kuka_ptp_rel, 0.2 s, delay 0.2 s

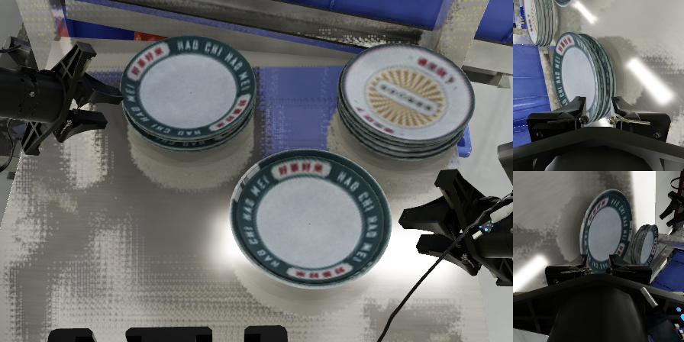R joints -26 73 -35 59 64 -29, 253 -229 110, 35 66 -66, 33 57 75, 29. L joints 1 110 -72 -67 48 13, 444 154 89, 40 -67 -63, -34 53 -78, 30. Camera -126 -13 762, 57 -4 -82, -1 -100 4

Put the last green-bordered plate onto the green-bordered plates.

R: GRIP(30.0)
L: PTP_REL {A1 0.47, A2 -0.58, A3 -0.40, A4 0.90, A5 0.89, A6 -1.06}
L: GRIP(30.3)
